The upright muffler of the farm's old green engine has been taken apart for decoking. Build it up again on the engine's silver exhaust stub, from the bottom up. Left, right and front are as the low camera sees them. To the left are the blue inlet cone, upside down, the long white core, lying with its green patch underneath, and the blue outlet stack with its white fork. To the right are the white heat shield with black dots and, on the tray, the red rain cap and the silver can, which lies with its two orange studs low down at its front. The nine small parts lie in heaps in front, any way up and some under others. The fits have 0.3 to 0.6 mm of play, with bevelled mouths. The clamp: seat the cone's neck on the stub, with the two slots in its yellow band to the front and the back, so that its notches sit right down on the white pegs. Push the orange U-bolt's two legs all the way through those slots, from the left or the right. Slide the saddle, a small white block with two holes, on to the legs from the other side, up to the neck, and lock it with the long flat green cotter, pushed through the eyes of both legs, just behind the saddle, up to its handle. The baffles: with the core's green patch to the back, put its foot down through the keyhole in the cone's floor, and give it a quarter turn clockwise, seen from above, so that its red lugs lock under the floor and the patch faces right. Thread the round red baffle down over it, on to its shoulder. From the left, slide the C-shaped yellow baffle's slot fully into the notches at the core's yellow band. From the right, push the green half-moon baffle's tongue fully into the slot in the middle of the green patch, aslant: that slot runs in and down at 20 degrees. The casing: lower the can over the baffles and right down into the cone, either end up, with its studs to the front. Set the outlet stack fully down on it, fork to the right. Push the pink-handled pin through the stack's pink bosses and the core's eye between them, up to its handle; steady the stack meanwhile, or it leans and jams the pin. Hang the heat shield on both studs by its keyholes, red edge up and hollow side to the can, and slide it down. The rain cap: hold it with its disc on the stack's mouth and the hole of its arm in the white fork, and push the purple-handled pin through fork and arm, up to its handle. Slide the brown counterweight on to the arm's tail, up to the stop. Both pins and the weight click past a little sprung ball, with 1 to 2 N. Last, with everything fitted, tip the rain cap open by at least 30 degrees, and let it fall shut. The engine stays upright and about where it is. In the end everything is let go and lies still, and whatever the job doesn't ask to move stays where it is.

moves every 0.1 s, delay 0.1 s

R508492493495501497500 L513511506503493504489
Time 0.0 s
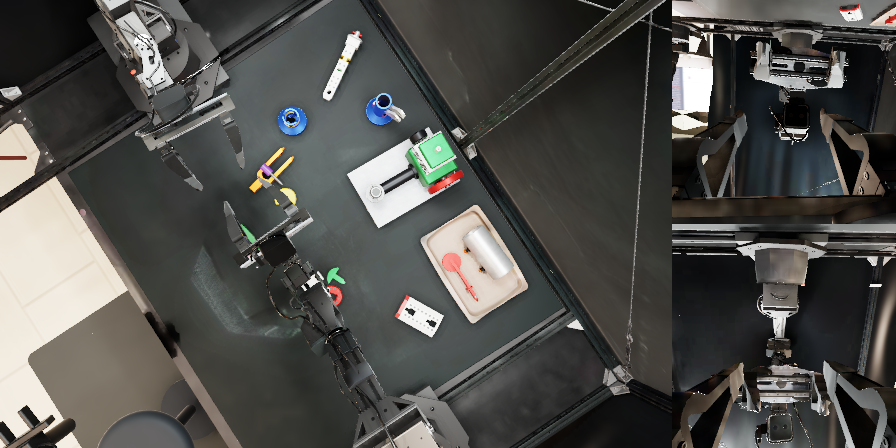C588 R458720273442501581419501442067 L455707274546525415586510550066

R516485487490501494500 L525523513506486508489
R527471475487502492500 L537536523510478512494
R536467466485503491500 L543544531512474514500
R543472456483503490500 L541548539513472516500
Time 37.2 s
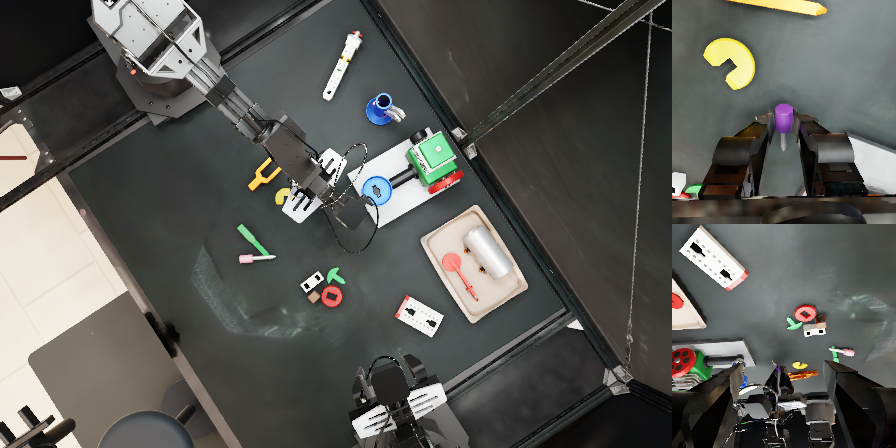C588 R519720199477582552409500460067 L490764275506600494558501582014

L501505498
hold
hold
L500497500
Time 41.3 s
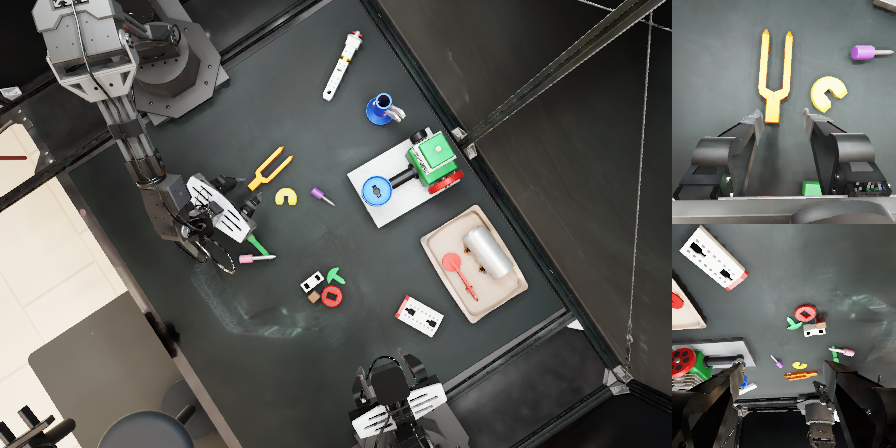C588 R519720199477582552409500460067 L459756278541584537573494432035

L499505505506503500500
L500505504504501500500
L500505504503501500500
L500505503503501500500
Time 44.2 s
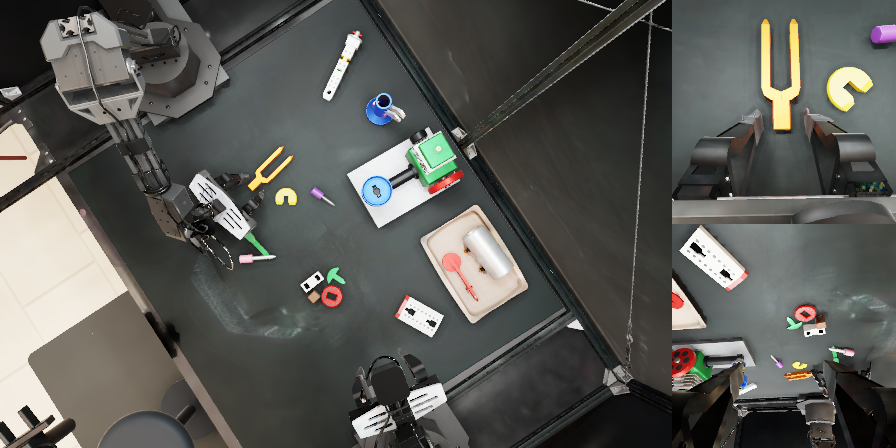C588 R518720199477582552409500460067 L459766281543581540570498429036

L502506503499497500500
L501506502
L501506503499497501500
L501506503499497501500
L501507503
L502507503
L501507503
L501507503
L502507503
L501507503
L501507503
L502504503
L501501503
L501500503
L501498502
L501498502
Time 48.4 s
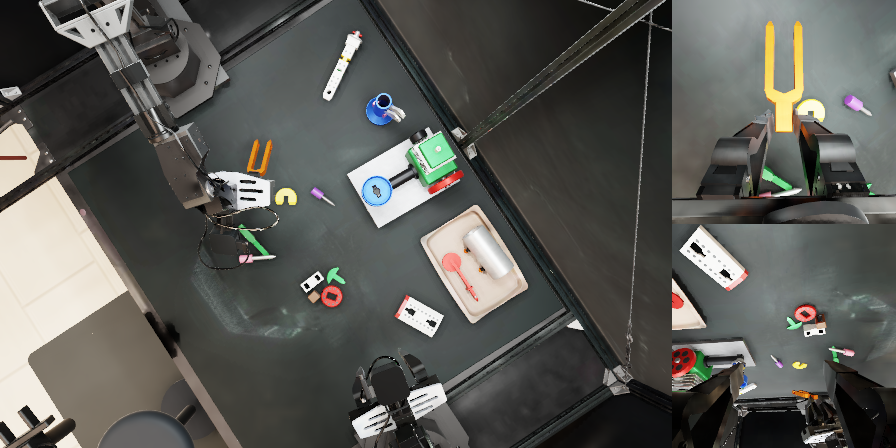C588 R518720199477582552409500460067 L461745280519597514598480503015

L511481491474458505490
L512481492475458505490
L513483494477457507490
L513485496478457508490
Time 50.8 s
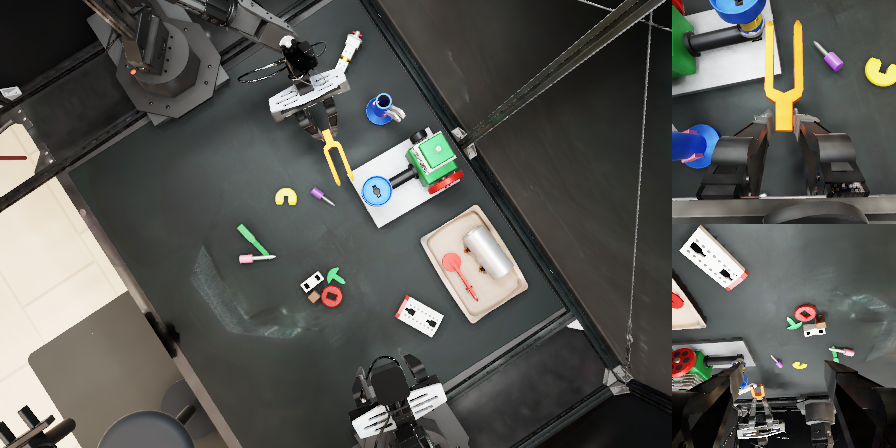C588 R518720199477582552409500460067 L499749302531580449411506455015

L498515507497491508490
L496511502499496505490
L497508500499498503490
L496508500500499503490
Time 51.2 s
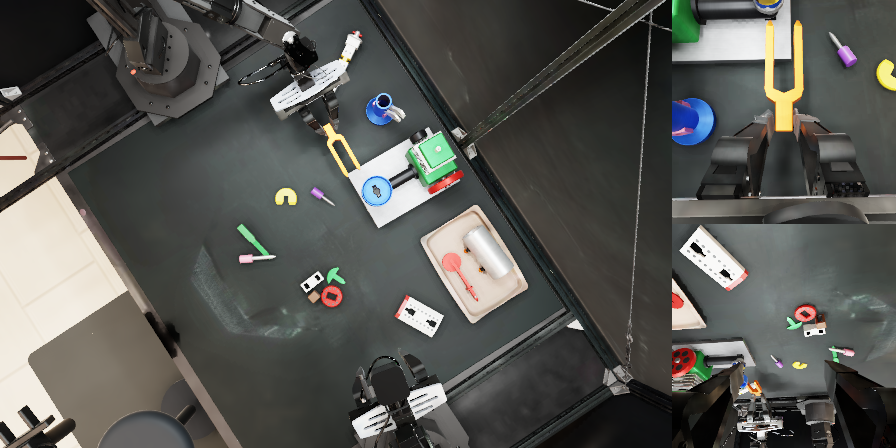C588 R518720199477582552409500460067 L500751304532580449414501449015

L497508500500499503490
L497508500
L498506500
L498504499
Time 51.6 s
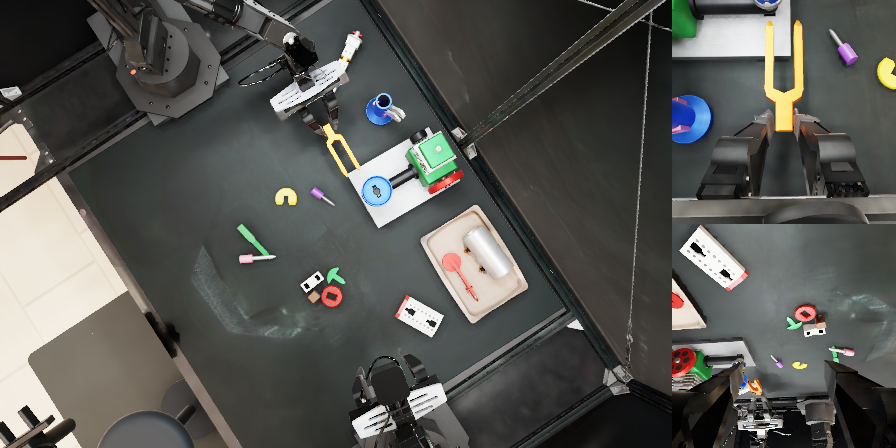C588 R518720199477582552409500460067 L499753304530581450414500448015

L499502499
hold
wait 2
L507500497
L514499494
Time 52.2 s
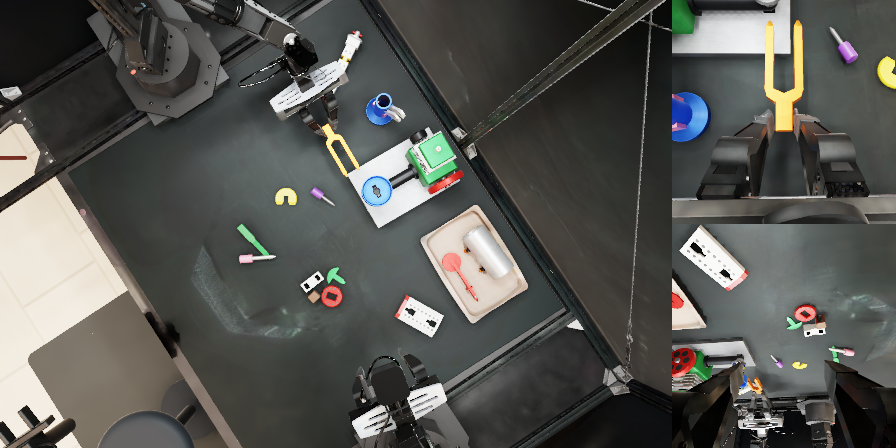C588 R518720199477582552409500460067 L499754304529581450415498447015

L514498494
L516495494
L517495494
L517495494500501499490
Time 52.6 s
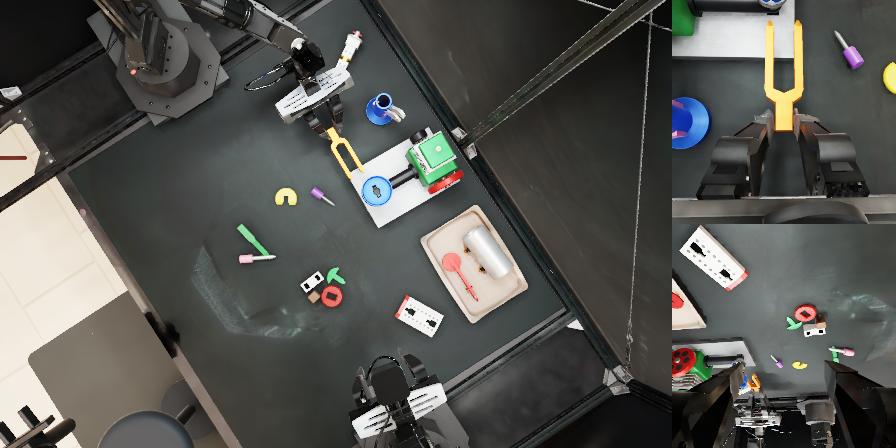C588 R518720199477582552409500460067 L502754302529582450415497447015

L515494493
L513495493
L510495492
L510494492
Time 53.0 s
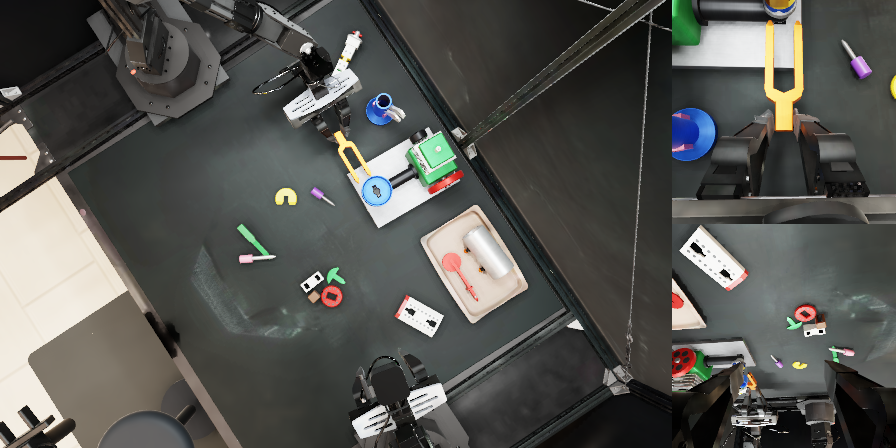C588 R518720199477582552409500460067 L505754301528582450415497447015

L510495492
L509495494
L508494495
L508494496
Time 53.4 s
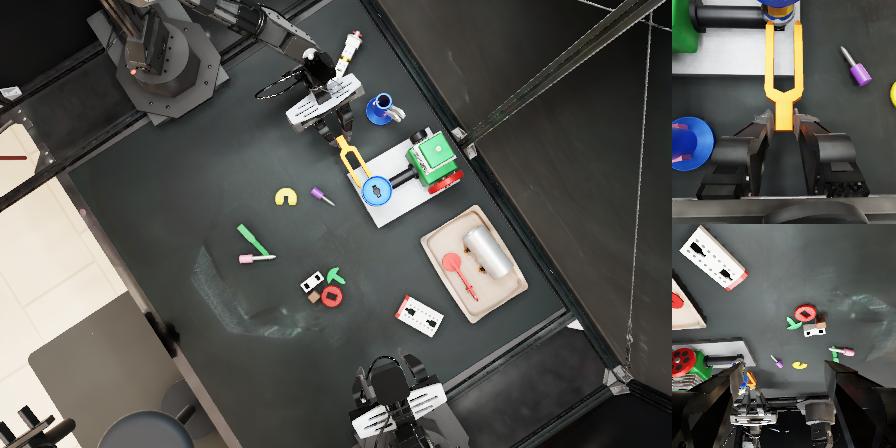C588 R518720199477582552409500460067 L506754299528582450415497448015

L508494497
L507494498
L506494498
L506494498
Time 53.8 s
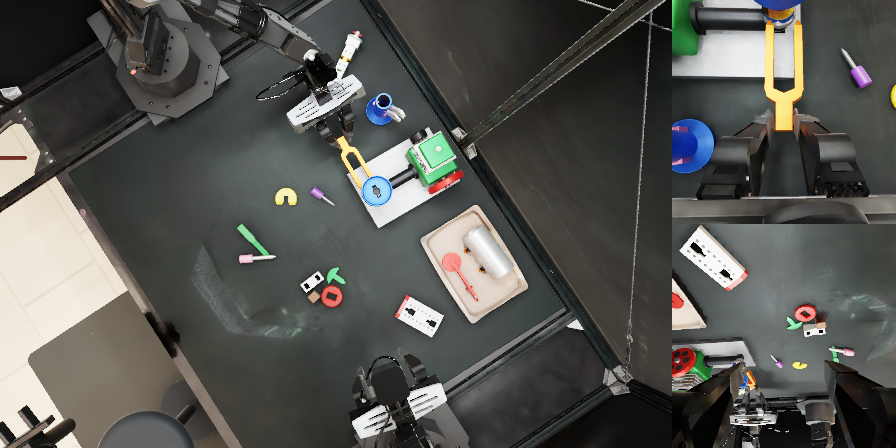C588 R518720199477582552409500460067 L507754298528582450415497448015

L504496498
L503497499
L502498500
hold
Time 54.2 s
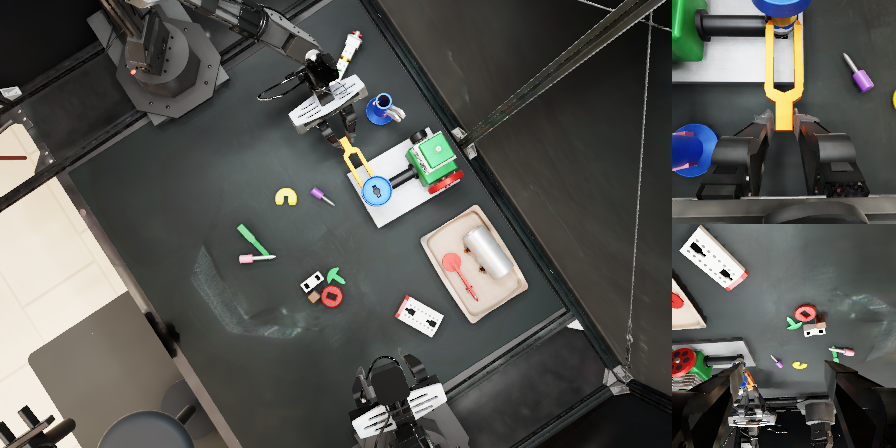C588 R518720199477582552409500460067 L508753298529581450415498448015

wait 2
L501499499
L502499498
L502499496
L502500495
L502501494
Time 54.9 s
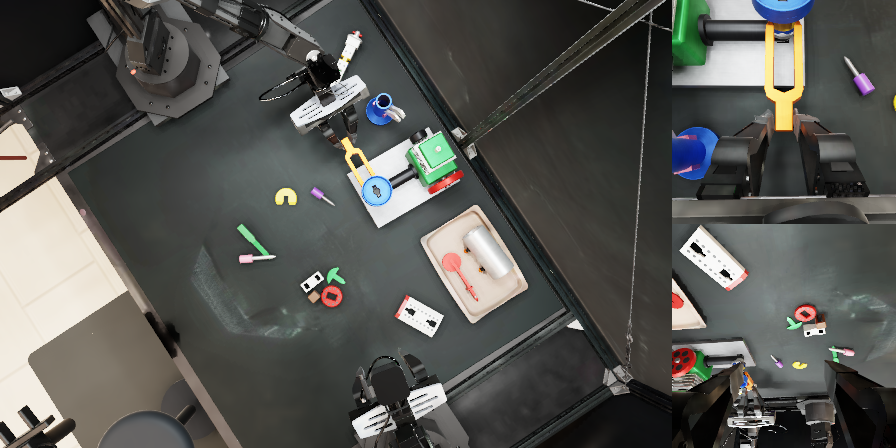C588 R518720199477582552409500460067 L509752297529581449415498448015

L502502495
L502502495
L502501494
L501501493
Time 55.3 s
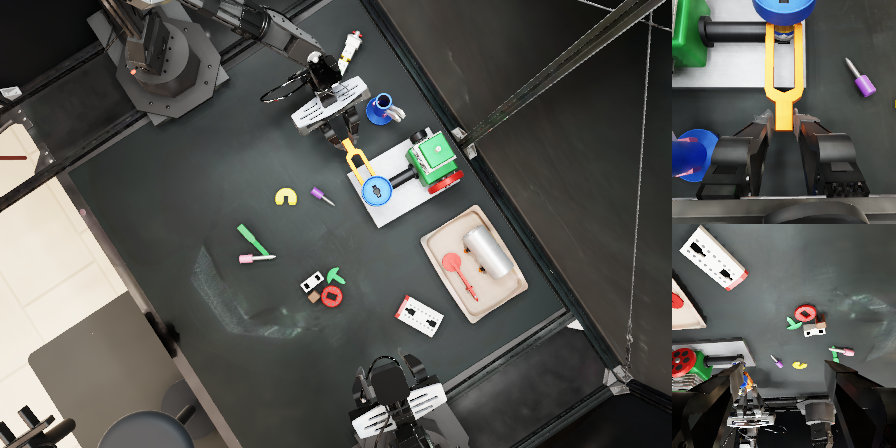C588 R518720199477582552409500460067 L509753297529581450415499448016

L501500494
L502499494
L502500494
L502499494
L501500494
L501499494
L502499494
L501499494
L501500494
L502499494
L502499494
L502499494
L501499494
L500499497
L499499499
L500499500
L498499502
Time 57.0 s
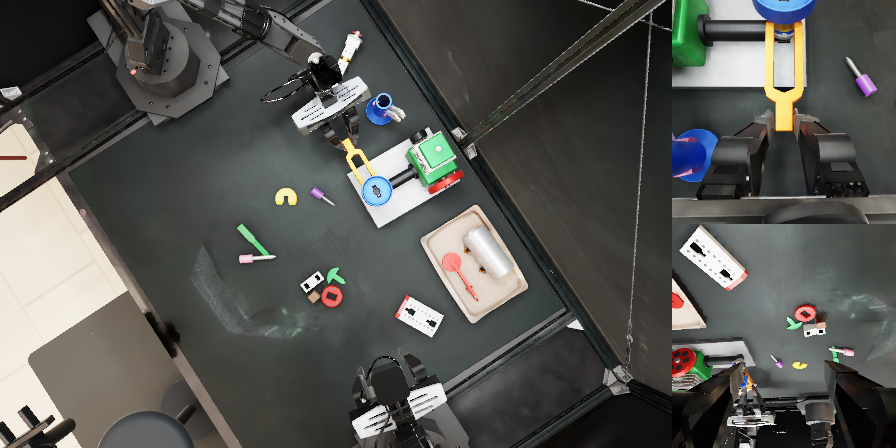C588 R518720199477582552409500460067 L509753297529582450414499448015

L496499504
L496499504
L496500505
L495500506
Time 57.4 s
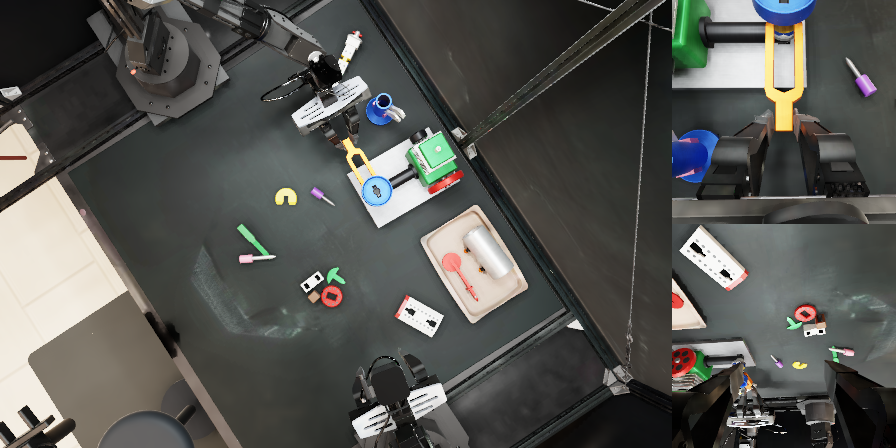C588 R518720199477582552409500460067 L509753297529581449414499449015

L494502506
L495501505
L496502504
L495502503
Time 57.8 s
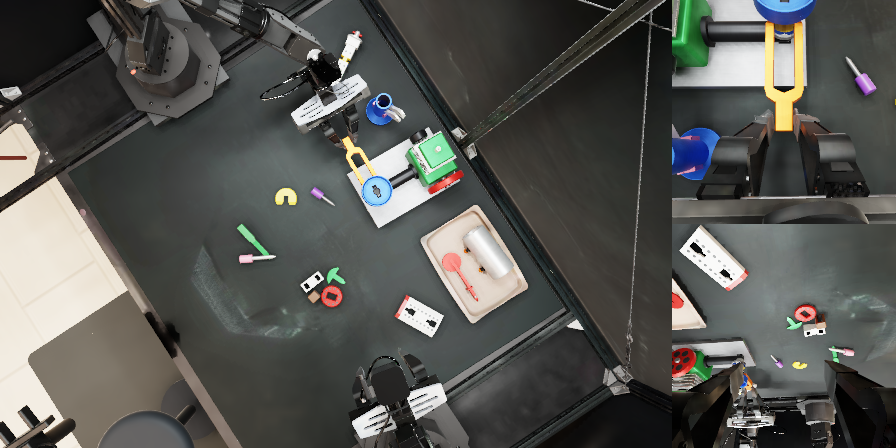C588 R518720199477582552409500460067 L509752298530581449414499448015

L495502503
L495502503
L497502503
L499501503
hold
